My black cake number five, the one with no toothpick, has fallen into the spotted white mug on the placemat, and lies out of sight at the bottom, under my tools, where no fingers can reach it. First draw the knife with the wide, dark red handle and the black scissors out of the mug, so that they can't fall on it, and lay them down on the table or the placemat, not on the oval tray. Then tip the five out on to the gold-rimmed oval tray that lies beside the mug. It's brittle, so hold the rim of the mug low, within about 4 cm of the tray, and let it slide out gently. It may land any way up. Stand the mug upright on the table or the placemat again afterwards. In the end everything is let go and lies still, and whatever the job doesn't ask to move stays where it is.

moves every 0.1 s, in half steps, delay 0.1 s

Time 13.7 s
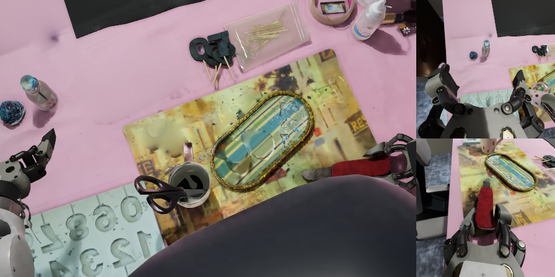C577 R574744291408538489486496599040e635645270 L424698297484559579597496522121e459692179

R499502496499500503526
R499502496499500503523
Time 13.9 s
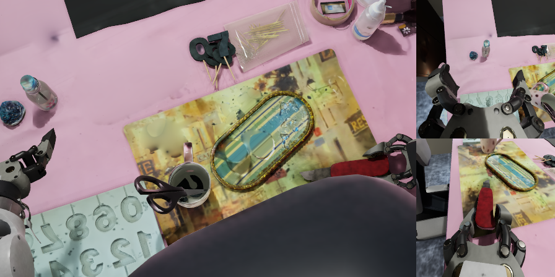C577 R574744291408538489486496599050e635646270 L424698297484559579597496522121e459692179

R500502494500500500507
R500502494
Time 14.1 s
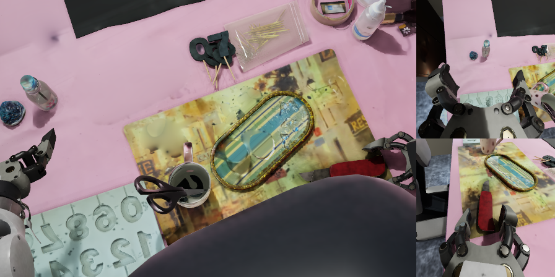C577 R574744291408538489486496599064e634646270 L424698297484559579597496522121e459692179

R501500496
hold
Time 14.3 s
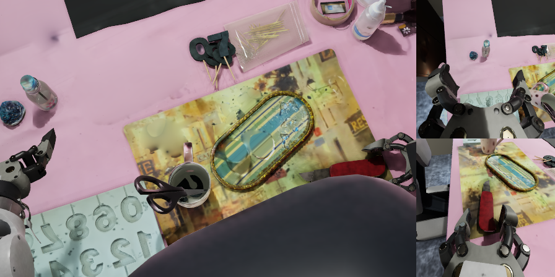C577 R574744290408538489486496599065e635646270 L424698297484559579597496522121e459692179

hold
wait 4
R501474504 L520496491490514501488
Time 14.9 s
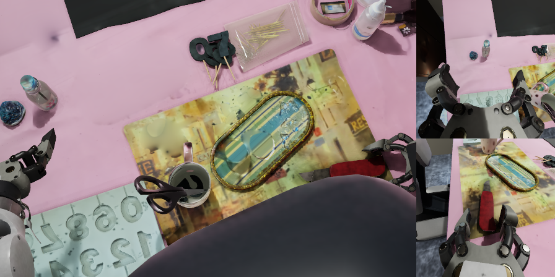C577 R574744290408538489486496599065e635646270 L424698297484559579597496522121e458692179

R505450507 L539492484482526504488
R504440524501500497500 L545480484481530507492
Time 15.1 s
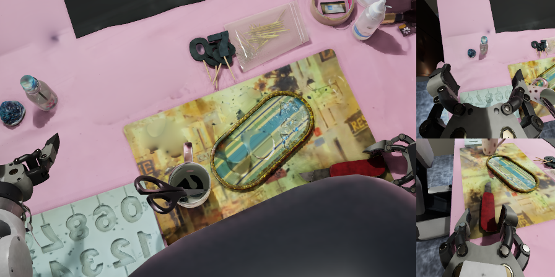C577 R574741290408538488486497599065e636644269 L427699295489563577599497516114e457692180

R502444535501500496500 L548482485480532505500
R498448543 L548482485480532505500e430486518
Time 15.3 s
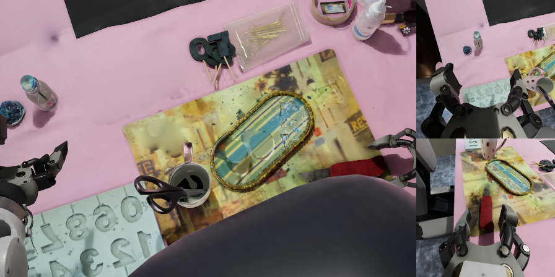C577 R575737291409539488486498599065e638640267 L430698294494568573600499508110e454692181

R499454545501500496500 L545482484481532507500e417480517
R499456545 L545484482481532507500
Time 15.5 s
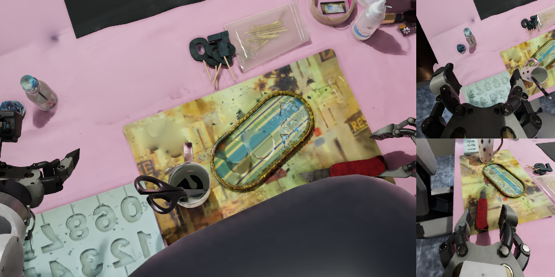C577 R575732294409539488486498599065e639637266 L435697292502573568600500497110e448691183

R497454546501500496500 L545486484481532507500
R499456545501500496500 L543490483479534507500e349414518
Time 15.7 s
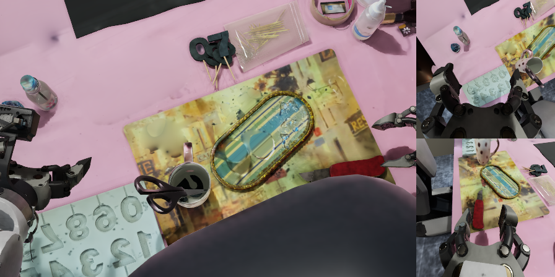C577 R575727299410541487485500599065e640635265 L442695290511578561598500483110e435686185

R499456545501500496500 L539494480478534510500e367406531
R500472530 L537498478478532510500
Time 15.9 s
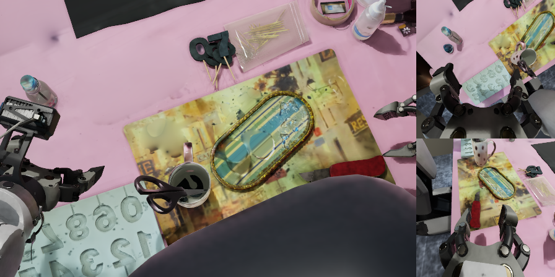C577 R575723303411543486485501599065e641634264 L447694288516583553596500471110e421678187

R498488513 L542498481479532507500
L543498483479530507500e437418556
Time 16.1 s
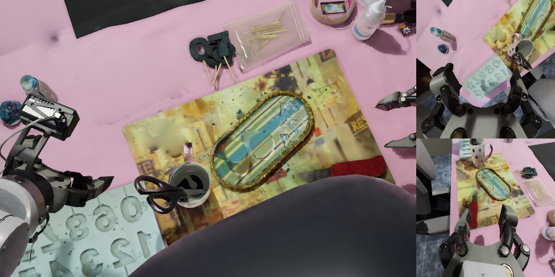C577 R574721305411544487485500599065e641633264 L452694285520587544592499460110e412670191

L540498481479530507500e445416560
L538500482479532507500
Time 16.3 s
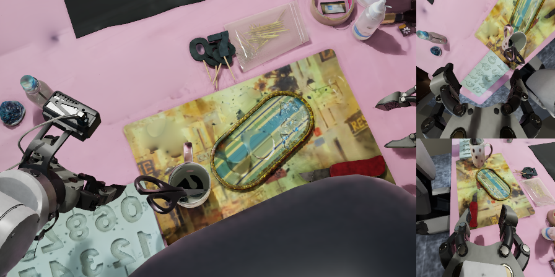C577 R574721305411544487485500599065e641633264 L457694283523591535587497450110e407663196

L539502484479532507500
L543504483479532507500e484432569
